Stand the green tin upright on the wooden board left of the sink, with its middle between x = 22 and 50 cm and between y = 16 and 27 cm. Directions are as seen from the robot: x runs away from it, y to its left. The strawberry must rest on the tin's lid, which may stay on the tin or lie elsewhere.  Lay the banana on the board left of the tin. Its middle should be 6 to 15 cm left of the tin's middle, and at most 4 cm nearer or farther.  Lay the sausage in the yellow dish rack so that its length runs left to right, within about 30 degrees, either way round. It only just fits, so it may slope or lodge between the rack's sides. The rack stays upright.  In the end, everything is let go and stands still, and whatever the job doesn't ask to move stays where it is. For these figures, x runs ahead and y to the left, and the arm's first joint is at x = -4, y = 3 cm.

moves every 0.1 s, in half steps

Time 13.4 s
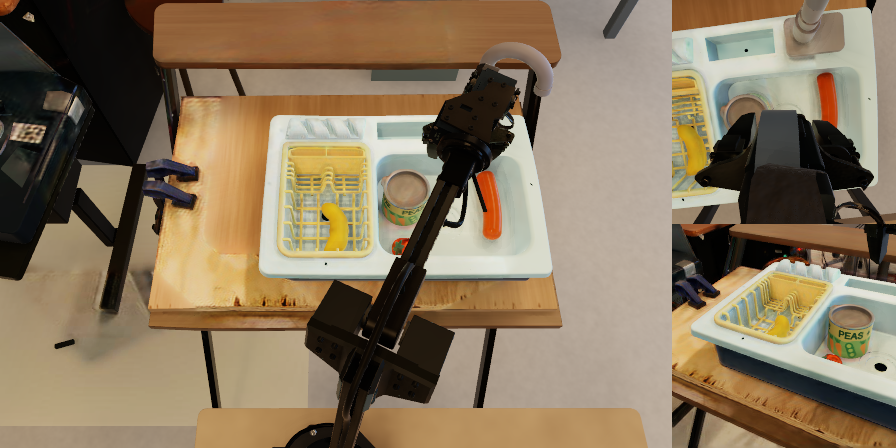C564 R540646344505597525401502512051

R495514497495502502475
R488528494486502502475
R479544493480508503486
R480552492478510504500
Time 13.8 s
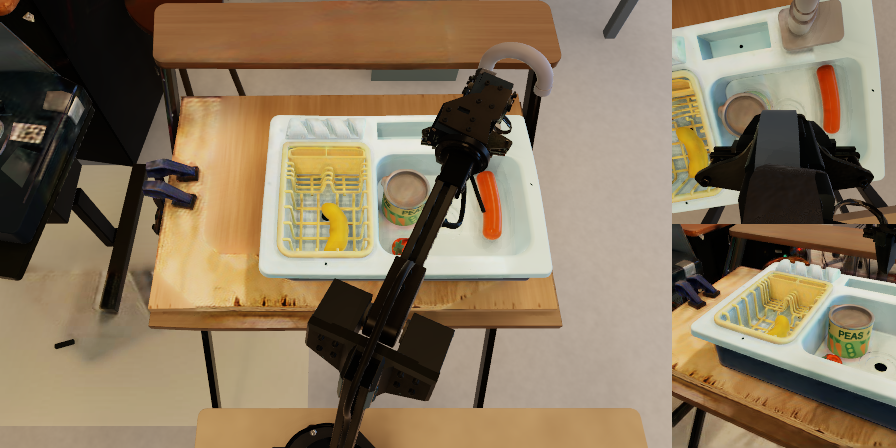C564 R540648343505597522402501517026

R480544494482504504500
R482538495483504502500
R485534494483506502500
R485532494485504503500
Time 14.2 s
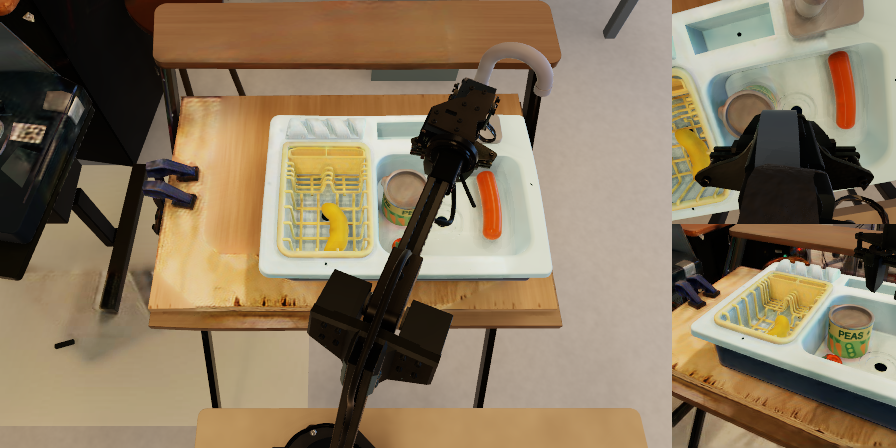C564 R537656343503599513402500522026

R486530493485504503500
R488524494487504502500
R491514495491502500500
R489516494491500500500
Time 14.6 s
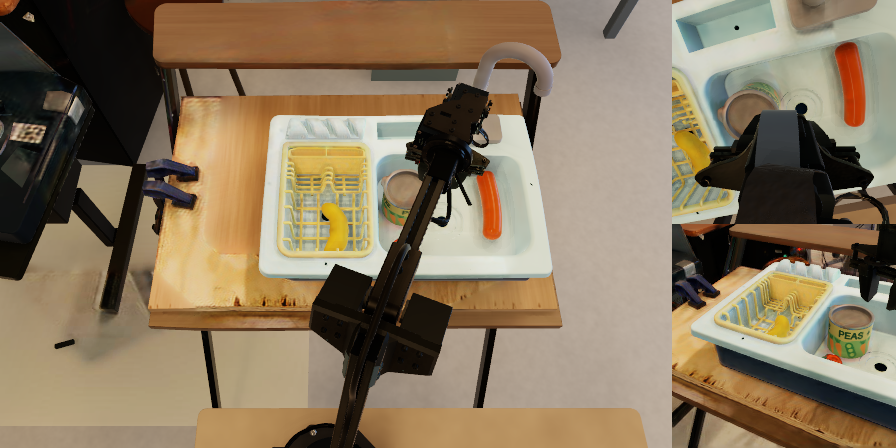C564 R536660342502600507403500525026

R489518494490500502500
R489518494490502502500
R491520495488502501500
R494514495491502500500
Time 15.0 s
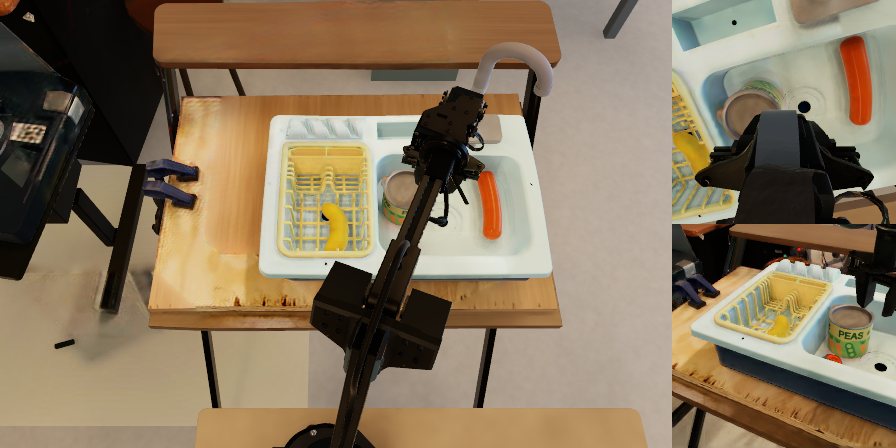C564 R535663342501600504404500527026

R493508496493500501500
R495502497
R495502497
R496502495
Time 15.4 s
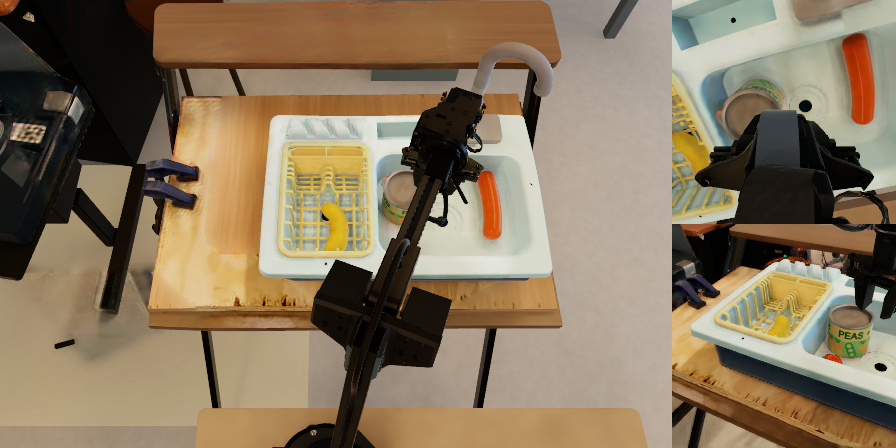C564 R535663342500600502404500527026

R496502495
R496502498
hold
hold
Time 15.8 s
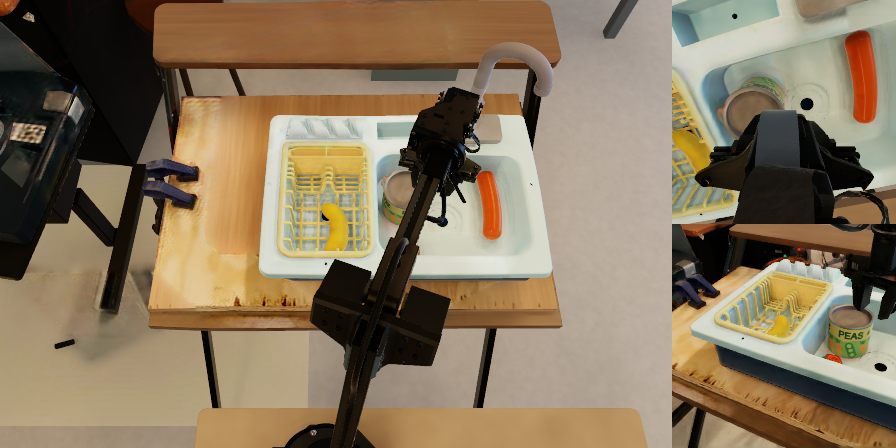C564 R534663341500600501404500527026

hold
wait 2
R498520499
R498538499503500499500
R498538499
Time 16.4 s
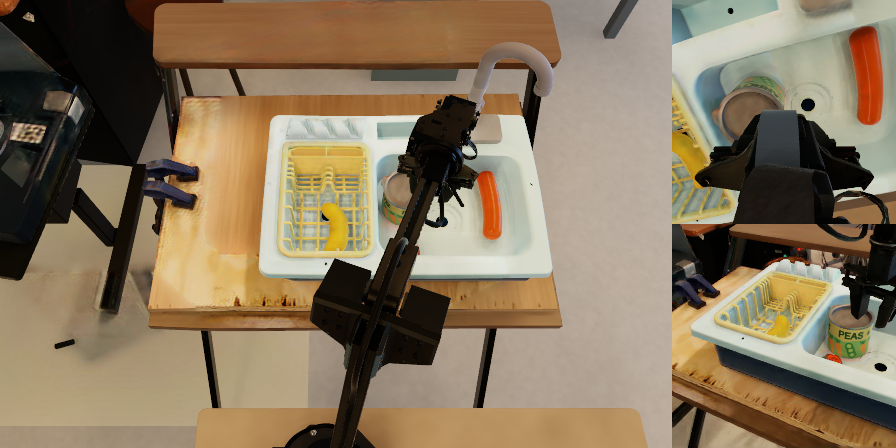C564 R534667341500600500404500527026

R497528501
R498514504
R499508502
R500504504
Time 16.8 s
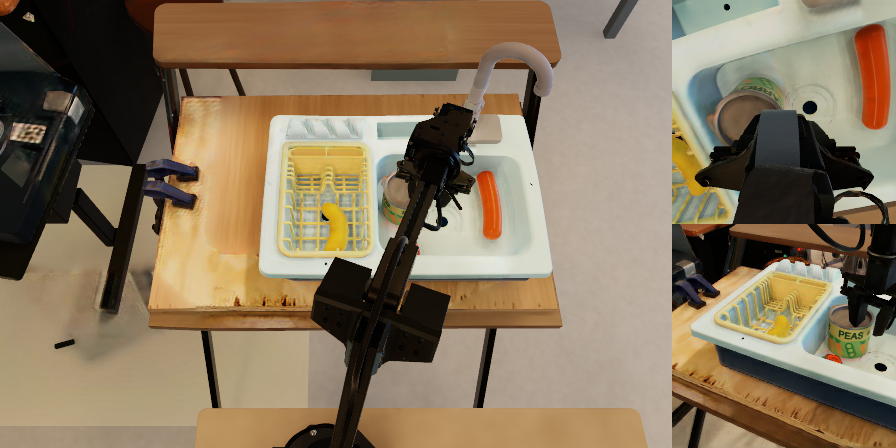C564 R534670341500600500404500527026

R498504504
R499504502502500501474
R500502504503500499474
R498500504502500501487
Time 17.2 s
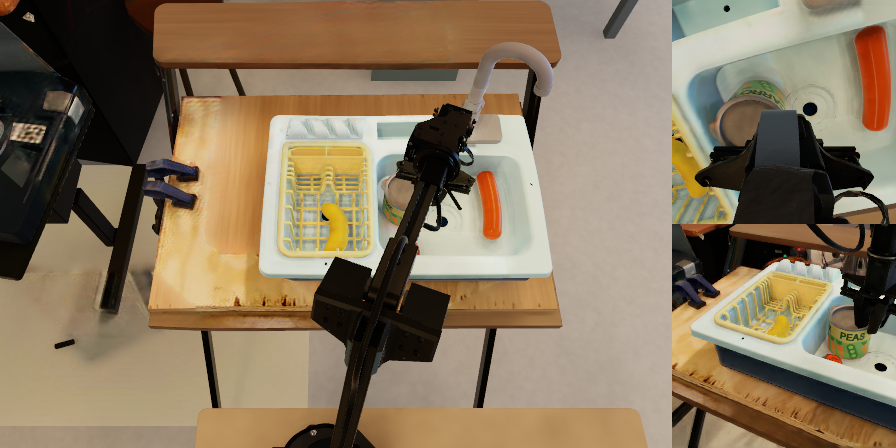C564 R534670341500600500404500527008

R499500502502500501492
R500502500500500500492
R500500500500500500492
R504470500
R507438499503502499492
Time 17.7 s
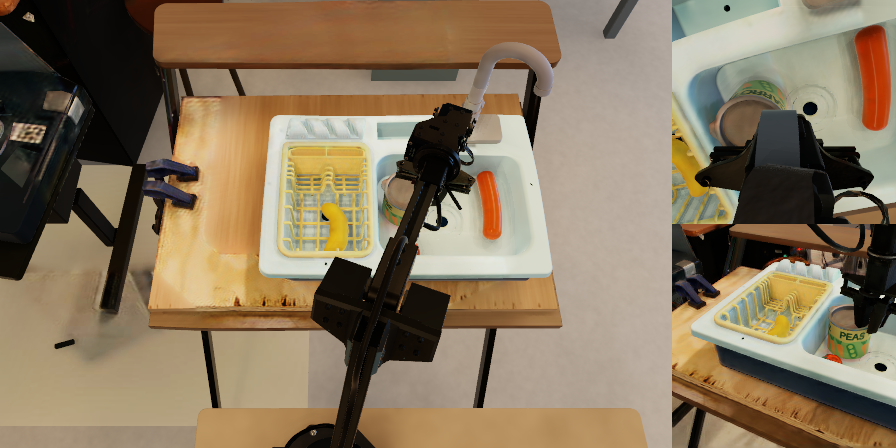C564 R533669341500600499404500527008

R508408497
R508388497
R506420501505502498492
R504464500506502497492
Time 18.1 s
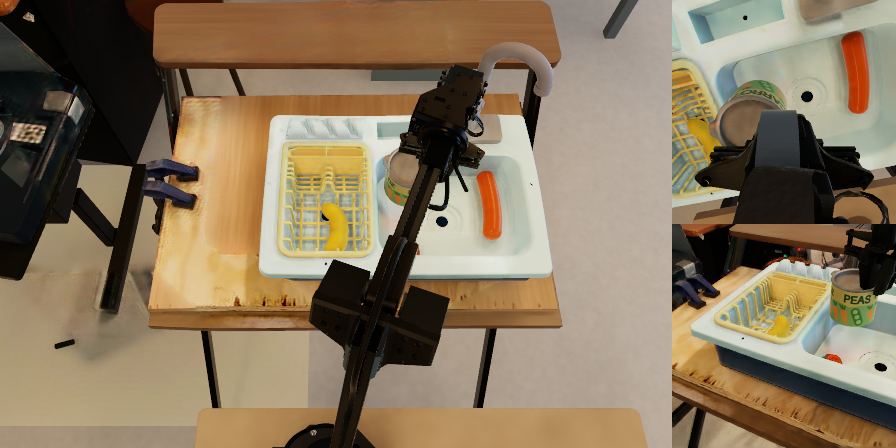C564 R533656342500600500403500526008

R505488496
R503490495
R502490496
R504488497
R502490496
R502494496
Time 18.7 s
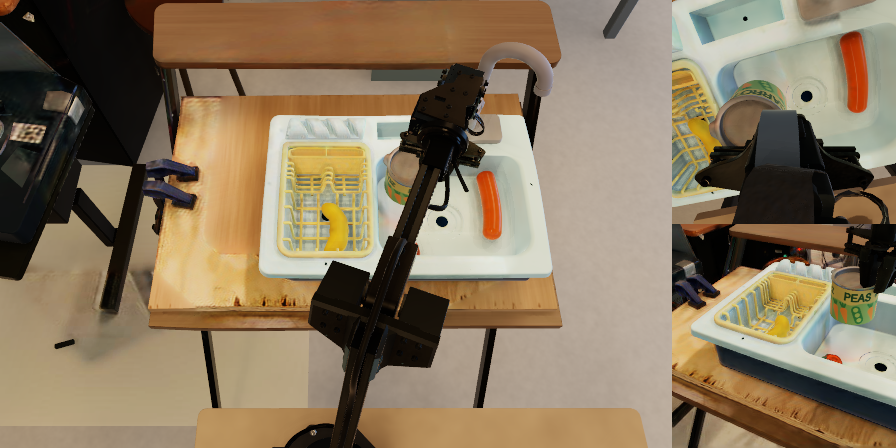C564 R533655342500600501404500526008

R502496496
hold
hold
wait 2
R472494492497504501492
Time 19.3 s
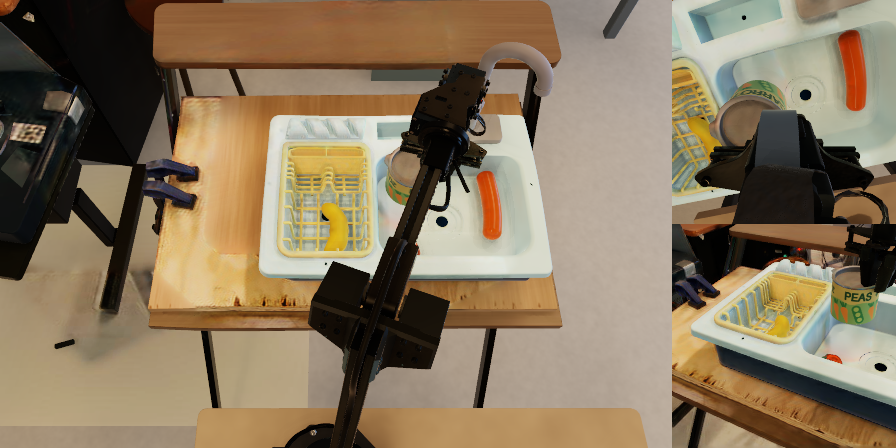C564 R533654341500600501404500528008

R449488485497510501492
R434482484500512500492
R427482484503512499492
R422486484503512499492
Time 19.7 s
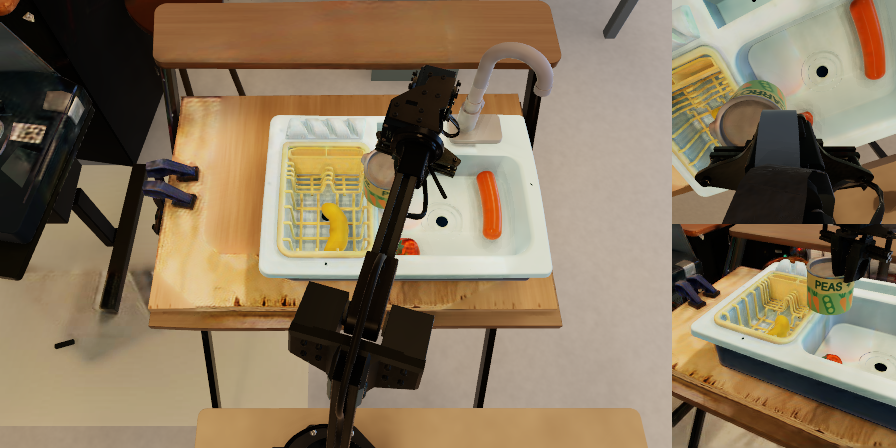C564 R525651338500600499408500540008

R423488482503512499492
R426490482503512499492
R424492481503512499492
R424490481504512500492
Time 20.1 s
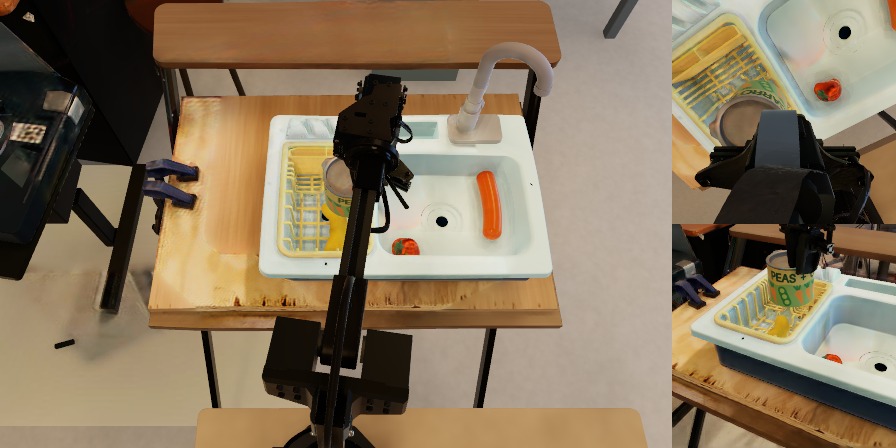C564 R509649332500600498416502554008

R423490482504510500492
R424492481503510499492
R425492479500510500492
R424494476500510500492
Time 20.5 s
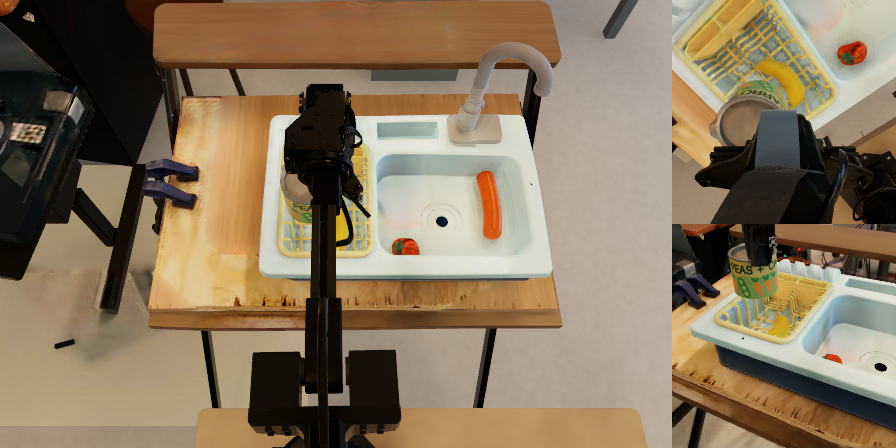C564 R496647328501600498424502564008

R424494476502512501492
R424494476500512500492
R423492478503510499492
R423500480503510499492
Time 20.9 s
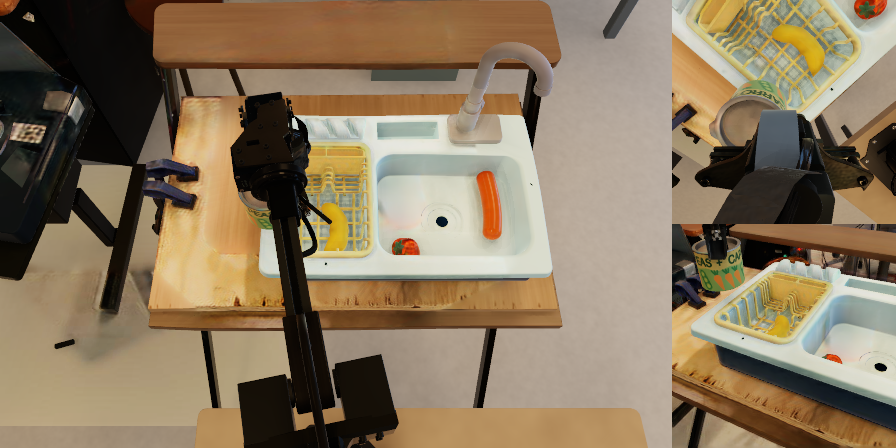C564 R484646325501600499432501573008

R423508480504510502492
R435532482502510501492
R448554484498510499492
R463566489498512499492
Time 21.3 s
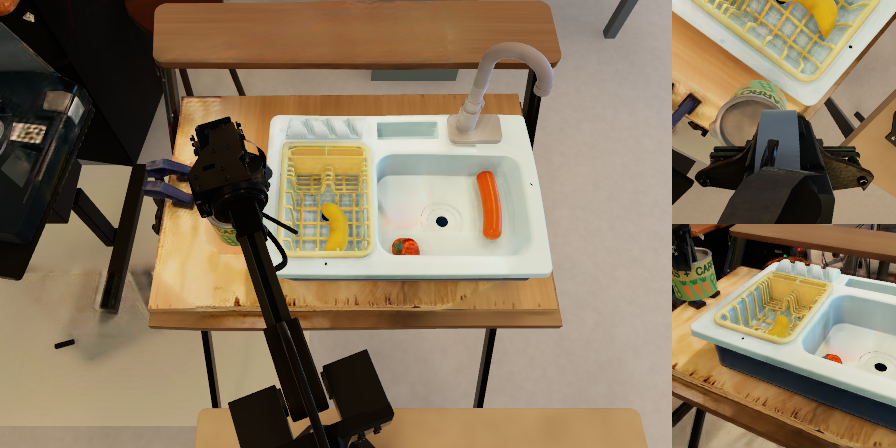C564 R472652320501600499443501582008

R472574492498512499492
R479574493498514499492
R481570492498512499492
R485552494498506499492
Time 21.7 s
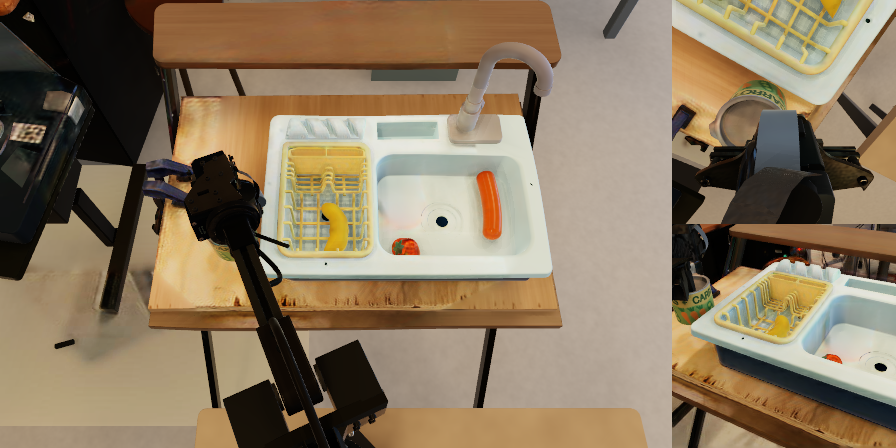C564 R469663319500600500452500588008

R488544496
R488542498500500500492
R488540496
R490536497
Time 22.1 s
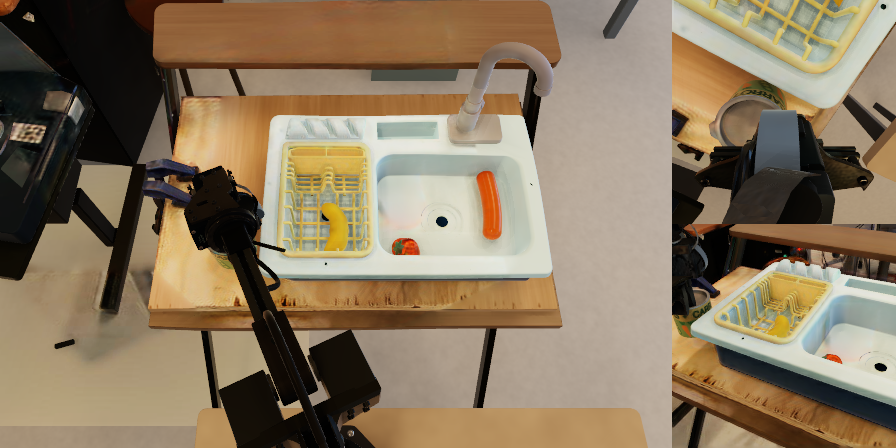C564 R468669319500600500454500589008

R490530497498500499492
R494522499
R496520500
R496522500
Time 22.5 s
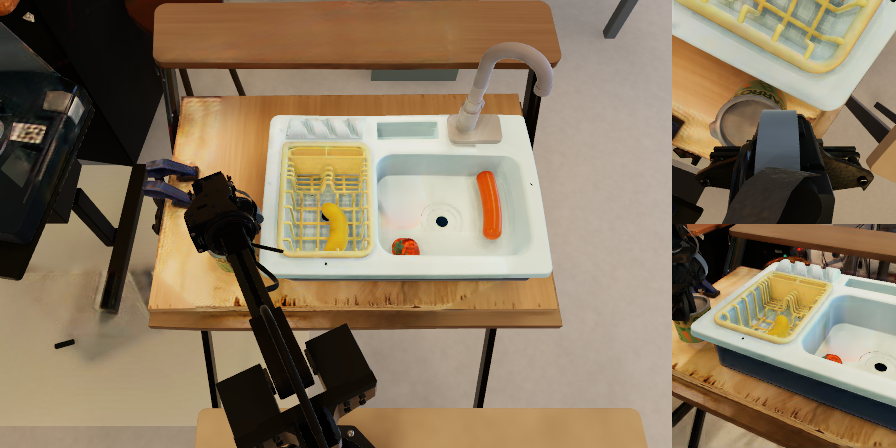C564 R467672319501600500455501589008

R494524499
R496524500
R496520500
R496516500
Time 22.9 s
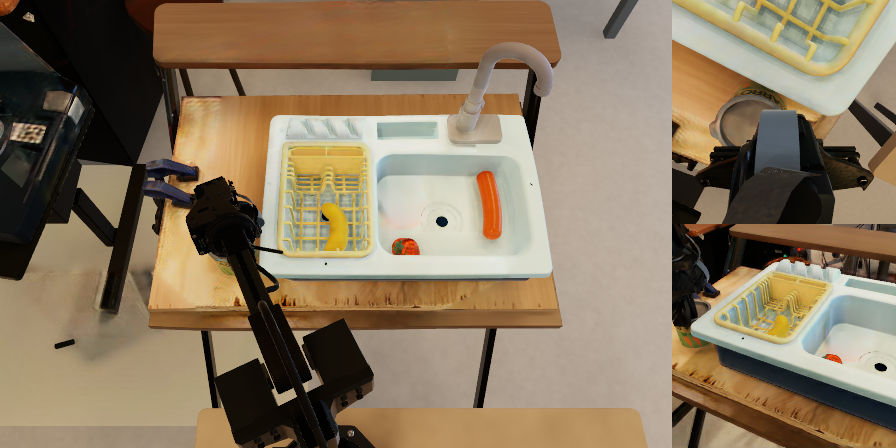C564 R467674319501600499455501589008

R494512499
R496512500500498500519
R496512500500498500519
R494510499500498500514
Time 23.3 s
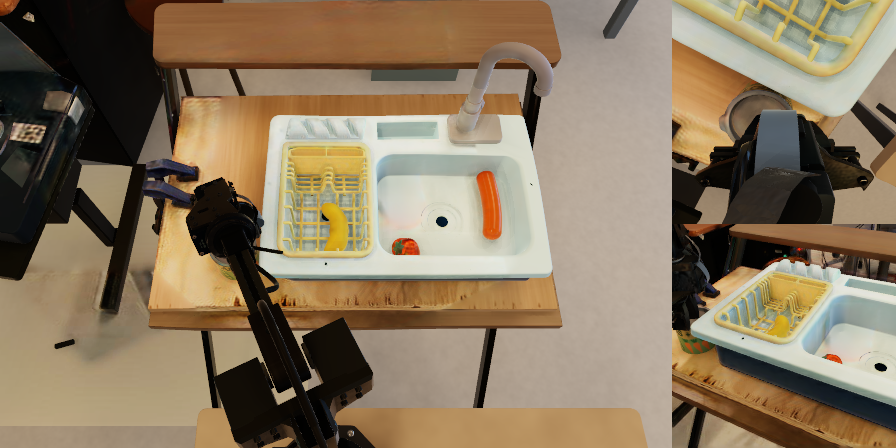C564 R467675319500600500454500589025

R496508498
R498504499
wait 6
R499482502
R498466504502500501500
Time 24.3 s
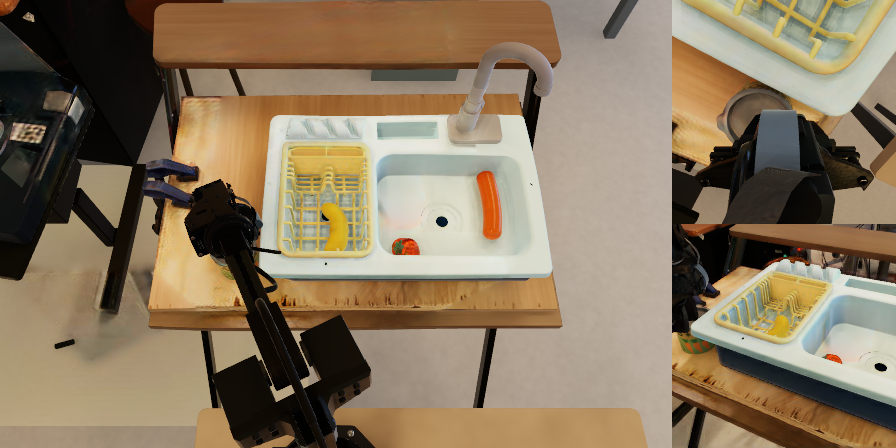C564 R466676319501600500454501589026

R508444511504496502500
R517428511503490499500
R523440512504478497519
R522458514503468499519
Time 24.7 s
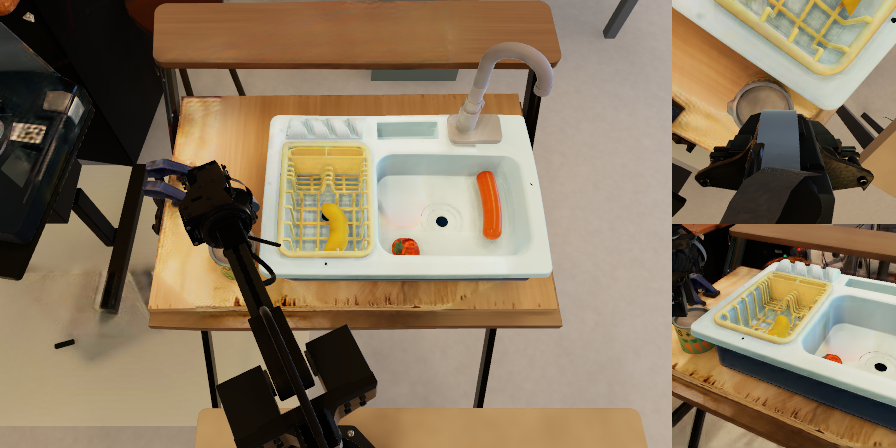C564 R468667320503600499441503581039

R527472514499466497510
R531476514500468496500
R531482514500468496500
R531484514498466495500
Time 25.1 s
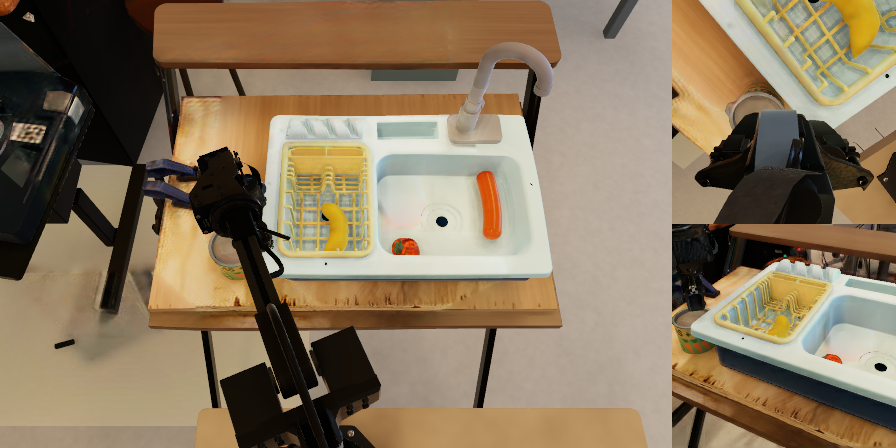C564 R472664322506600499421505562044

R533486515498466495500
R533490515497468496500
R534490513497468496500
R534488513498468495500
